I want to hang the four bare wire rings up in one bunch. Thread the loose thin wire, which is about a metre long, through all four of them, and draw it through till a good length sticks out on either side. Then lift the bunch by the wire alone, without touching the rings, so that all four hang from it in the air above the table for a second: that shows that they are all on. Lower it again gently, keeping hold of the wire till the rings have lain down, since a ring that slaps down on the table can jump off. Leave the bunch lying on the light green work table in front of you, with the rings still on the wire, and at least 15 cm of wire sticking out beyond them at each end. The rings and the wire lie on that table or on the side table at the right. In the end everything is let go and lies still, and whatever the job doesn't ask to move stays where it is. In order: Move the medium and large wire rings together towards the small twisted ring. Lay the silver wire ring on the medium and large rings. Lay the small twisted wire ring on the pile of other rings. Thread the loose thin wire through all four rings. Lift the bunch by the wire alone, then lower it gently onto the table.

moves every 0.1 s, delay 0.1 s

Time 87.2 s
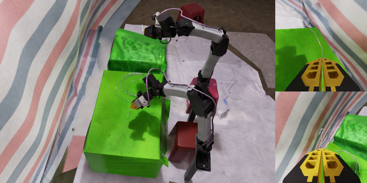C552 R508696507424540551564559549000 L489763423419548467443443559000

hold
L500502500
L500503500
L500503500
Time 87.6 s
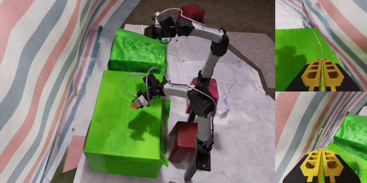C552 R508696507424540551564559549000 L489762423419548467443443559000

L500502500
L500502500
R501500503 L499499499500501501500
R502499506 L499496499500502502500
R503498511500501501500 L499488497499503505500
R505497518500501502500 L499482494499504507500
